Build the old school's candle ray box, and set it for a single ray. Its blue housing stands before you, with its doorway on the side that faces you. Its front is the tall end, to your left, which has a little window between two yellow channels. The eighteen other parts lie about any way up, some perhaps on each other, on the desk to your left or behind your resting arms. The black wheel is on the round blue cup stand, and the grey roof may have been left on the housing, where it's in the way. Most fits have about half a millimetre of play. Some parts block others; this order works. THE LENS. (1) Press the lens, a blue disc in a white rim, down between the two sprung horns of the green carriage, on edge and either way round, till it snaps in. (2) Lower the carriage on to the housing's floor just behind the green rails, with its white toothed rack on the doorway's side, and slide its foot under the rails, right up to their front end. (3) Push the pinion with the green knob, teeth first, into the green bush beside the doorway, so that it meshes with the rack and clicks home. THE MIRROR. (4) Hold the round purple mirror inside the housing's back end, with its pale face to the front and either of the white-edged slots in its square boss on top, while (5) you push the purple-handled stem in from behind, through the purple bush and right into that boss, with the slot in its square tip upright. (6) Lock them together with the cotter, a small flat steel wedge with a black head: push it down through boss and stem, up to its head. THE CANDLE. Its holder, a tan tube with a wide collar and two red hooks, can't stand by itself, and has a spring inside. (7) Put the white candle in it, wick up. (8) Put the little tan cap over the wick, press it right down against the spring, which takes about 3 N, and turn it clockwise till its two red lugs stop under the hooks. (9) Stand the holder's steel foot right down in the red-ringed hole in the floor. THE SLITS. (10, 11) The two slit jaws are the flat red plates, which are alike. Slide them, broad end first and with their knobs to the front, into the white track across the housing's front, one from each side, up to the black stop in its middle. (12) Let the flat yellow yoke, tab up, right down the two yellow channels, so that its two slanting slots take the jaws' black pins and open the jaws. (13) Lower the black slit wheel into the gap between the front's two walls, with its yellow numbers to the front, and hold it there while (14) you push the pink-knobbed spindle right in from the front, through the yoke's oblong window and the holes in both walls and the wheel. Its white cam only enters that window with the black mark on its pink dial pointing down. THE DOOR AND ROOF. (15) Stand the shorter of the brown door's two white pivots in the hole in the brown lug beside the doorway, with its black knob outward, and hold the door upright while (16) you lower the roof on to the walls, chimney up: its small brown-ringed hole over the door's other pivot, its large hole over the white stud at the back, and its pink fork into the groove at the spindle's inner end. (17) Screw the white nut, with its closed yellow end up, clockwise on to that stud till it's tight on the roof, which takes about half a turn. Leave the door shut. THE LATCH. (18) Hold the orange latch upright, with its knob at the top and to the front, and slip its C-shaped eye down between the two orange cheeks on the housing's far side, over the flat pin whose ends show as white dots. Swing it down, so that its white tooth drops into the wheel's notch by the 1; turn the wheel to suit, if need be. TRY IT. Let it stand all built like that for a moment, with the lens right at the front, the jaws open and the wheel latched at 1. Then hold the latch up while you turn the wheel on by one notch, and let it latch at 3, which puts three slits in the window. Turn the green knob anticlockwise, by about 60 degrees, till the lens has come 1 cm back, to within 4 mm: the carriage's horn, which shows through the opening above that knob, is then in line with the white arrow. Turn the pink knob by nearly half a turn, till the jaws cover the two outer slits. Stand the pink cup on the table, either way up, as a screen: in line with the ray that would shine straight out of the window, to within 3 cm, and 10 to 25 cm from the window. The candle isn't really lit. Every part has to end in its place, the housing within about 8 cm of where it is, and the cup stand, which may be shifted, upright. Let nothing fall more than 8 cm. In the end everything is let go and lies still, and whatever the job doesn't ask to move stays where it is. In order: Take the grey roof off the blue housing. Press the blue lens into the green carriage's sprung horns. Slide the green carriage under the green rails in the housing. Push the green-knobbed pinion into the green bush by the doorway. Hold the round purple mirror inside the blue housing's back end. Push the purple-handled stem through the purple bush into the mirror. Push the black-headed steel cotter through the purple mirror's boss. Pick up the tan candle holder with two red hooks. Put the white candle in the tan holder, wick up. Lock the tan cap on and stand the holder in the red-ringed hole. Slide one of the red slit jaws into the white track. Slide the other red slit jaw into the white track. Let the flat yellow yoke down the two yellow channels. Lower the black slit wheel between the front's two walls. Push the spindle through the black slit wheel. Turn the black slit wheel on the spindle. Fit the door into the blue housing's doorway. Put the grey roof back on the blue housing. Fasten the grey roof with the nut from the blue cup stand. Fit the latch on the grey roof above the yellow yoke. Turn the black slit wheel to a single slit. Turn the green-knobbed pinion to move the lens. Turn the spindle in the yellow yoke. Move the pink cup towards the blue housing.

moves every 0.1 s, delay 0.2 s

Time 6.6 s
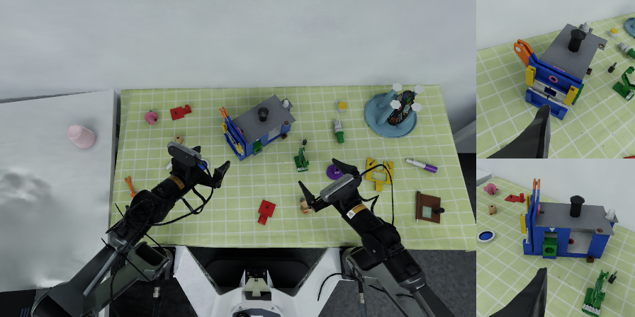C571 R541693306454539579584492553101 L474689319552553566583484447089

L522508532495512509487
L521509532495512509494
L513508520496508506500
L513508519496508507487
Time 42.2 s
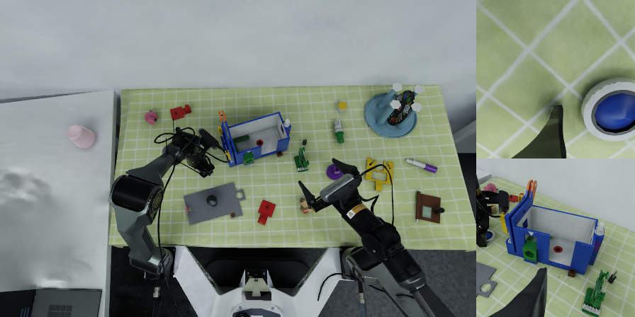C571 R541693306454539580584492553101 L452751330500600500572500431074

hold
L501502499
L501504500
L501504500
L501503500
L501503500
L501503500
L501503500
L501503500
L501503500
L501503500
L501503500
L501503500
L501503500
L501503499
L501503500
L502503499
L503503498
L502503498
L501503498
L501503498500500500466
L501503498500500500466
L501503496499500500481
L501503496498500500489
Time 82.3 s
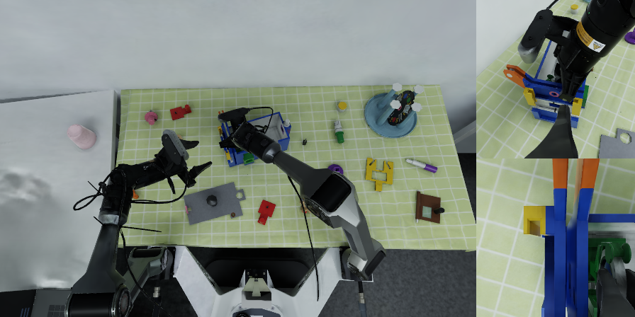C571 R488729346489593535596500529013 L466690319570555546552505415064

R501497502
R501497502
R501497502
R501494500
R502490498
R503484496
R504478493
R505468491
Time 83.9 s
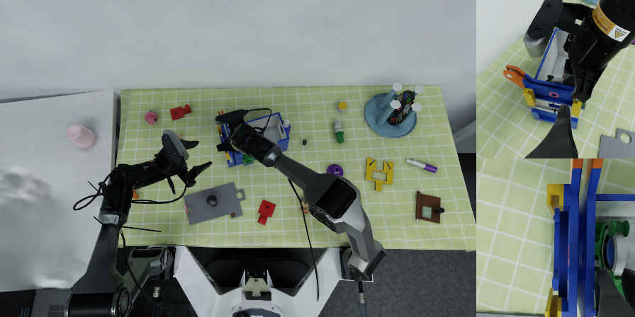C571 R487722340489594532595501530012 L466690319570555546552505415064

R506492506
R505496505
R503498503
R501499501
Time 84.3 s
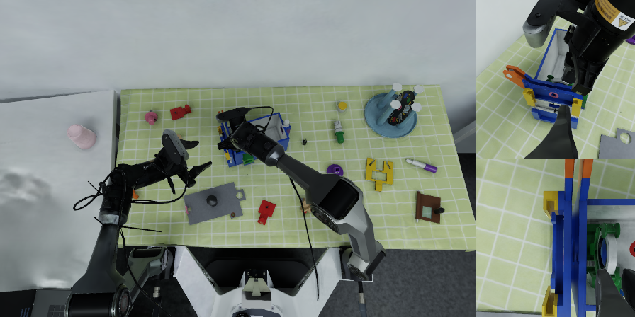C571 R488719341488593534596502529012 L466690319570555546552505415064

R501500501
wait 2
R510500511503502499500
R521500522506505499500
R519501520506505499500
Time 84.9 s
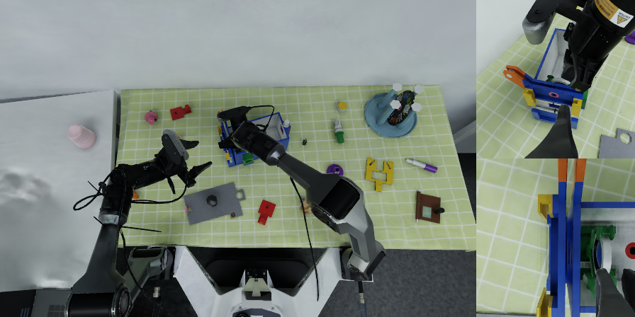C571 R489719342489593534596501529012 L466690319570555546552505415064

R523503522507505499500
R526503523508505498500
R530503527509506498500
R522503520506505499500
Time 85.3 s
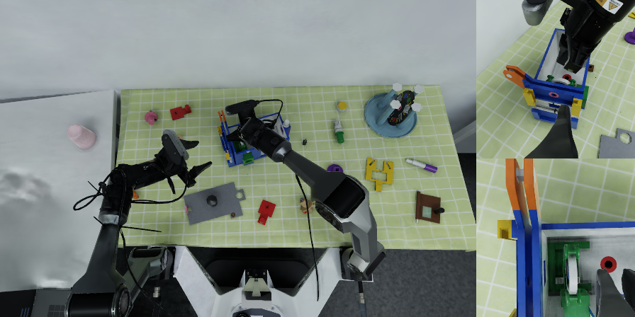C571 R497718349493591542597496525012 L466690319570555546552505415064

R523502519506505499508
R526502520507505499508
R532502524509505499500
R524503518506504499500
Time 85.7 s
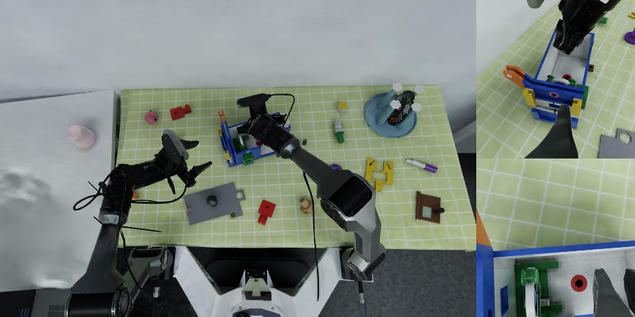C571 R506717356498587549598492519017 L466690319570555546552505415064

R525503517506503499505
R528503517507503499505
R534503519508504499500
R538503520508504499506
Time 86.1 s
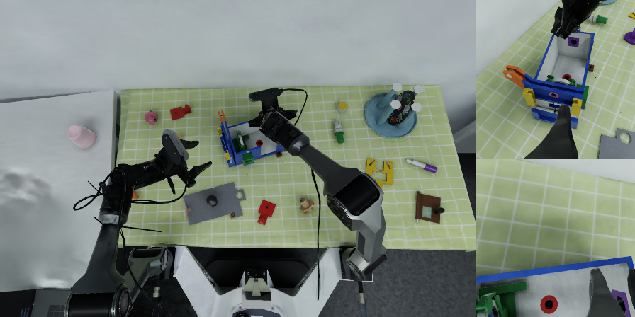C571 R515717363502583556598488514022 L466690319570555546552505415064

R539503518508503499506
R539504517508503499500
R525504511506502499500
R526506508505501500506
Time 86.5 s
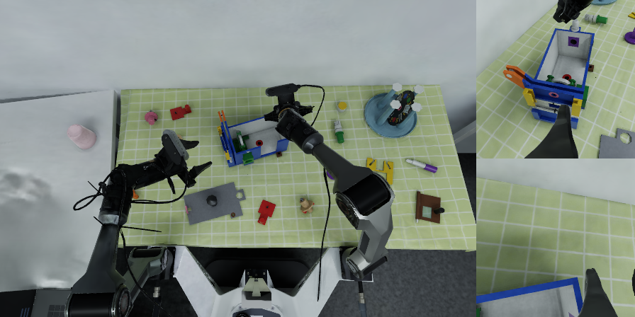C571 R529717369507577564598484509029 L466690319570555546552505415064

R530508507504501501506
R537509508505501501500
R527508506503501501500
R526510502502501502505
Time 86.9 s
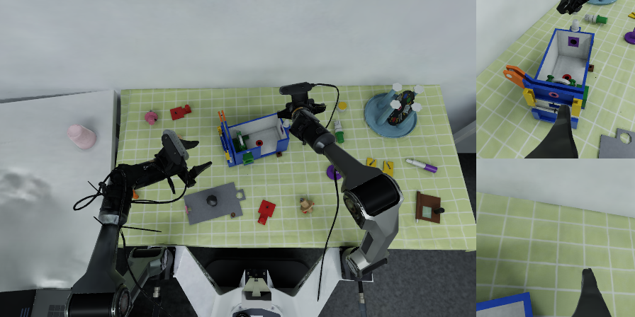C571 R539718372509573568598482506034 L466690319570555546552505415064

R529513499502501503505
R536516498502502504500
R525513498501502504500
R524513494500501505505
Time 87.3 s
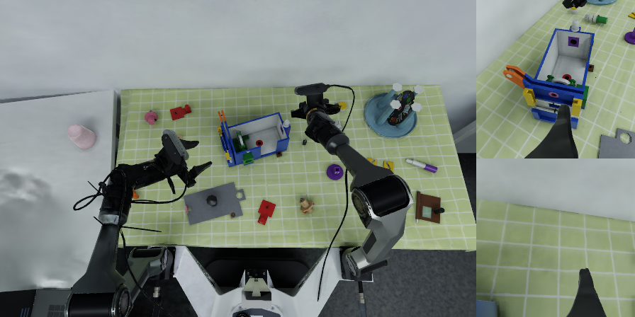C571 R551720374510570571598483504038 L466690319570555546552505415064

R527514490500500506505
R534517487500500507500
R524514490500500505500
R520515485499500506500
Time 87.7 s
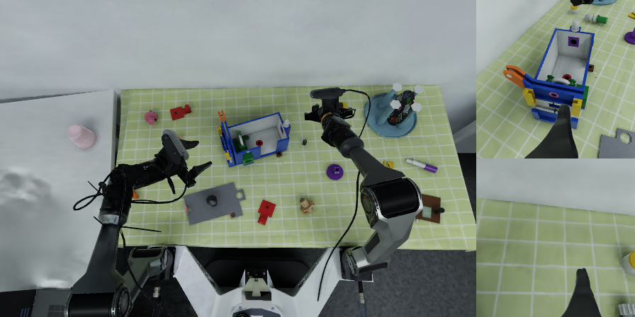C571 R561723372508569572599487502042 L466690319570555546552505415064

R521516478498499508500
R526519473497499509500
R518516479497499507500
R513516475497499508500
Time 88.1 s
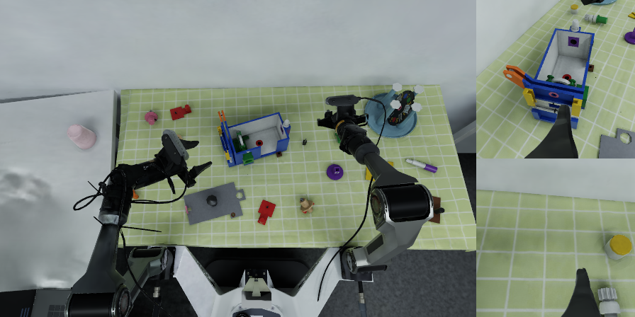C571 R570727367504570572600493502043 L466690319570555546552505415064

R511517469496498510500
R512519464496498511500
R508515473497499509500
R502512476497499508500
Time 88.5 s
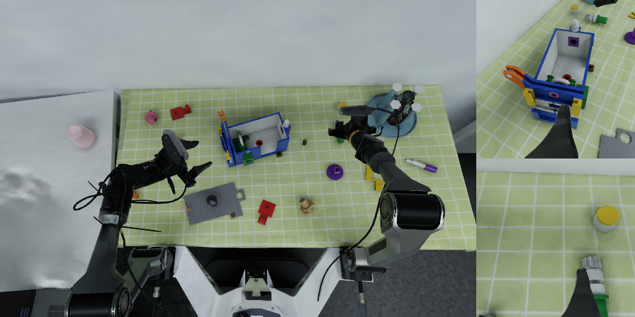C571 R577731359497572569600501503043 L466690319570555546552505415064

R499510477496499508500
R498510477496500508500
R498510479496500507500
R498509482497500506500
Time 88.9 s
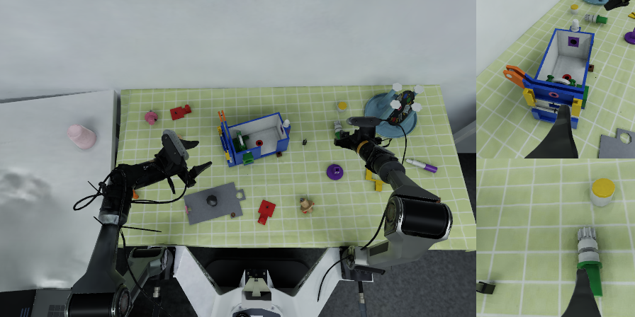C571 R579733351491574567600508504043 L466690319570555546552505415064

R498508485497500506500
R497507486497500505500
R497507487497500505500
R497507487497500505500
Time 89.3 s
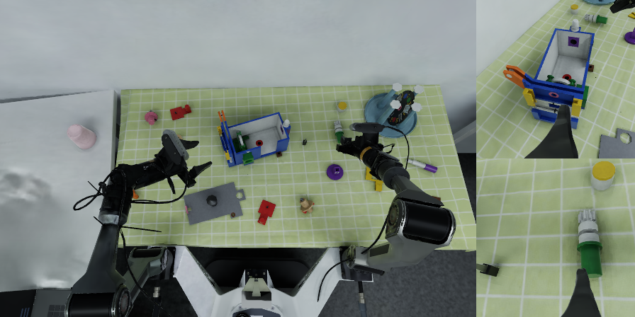C571 R580735347488574566599512504043 L466690319570555546552505415064

R497507487497500505500
R496506490497500504500
R496505493498500504500
R496505494498500503500
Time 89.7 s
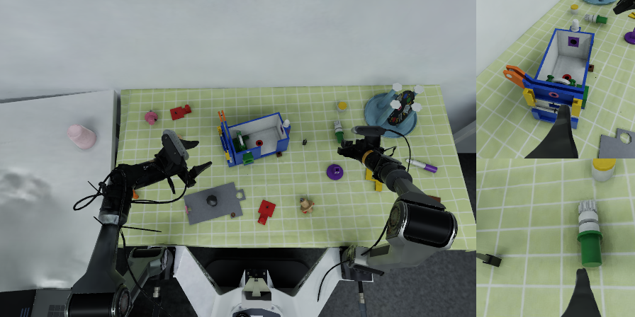C571 R580736344486575564599515505043 L466690319570555546552505415064

R496505495498501503500
R496505495498501503500
R496505495498501503500
R497504496
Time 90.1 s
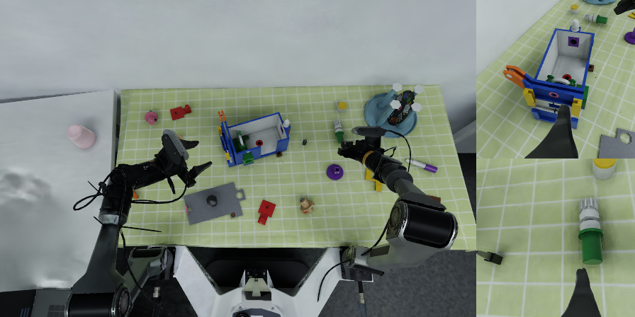C571 R580736344485575564599516505043 L466690319570555546552505415064

R498503498
R499502499
hold
hold
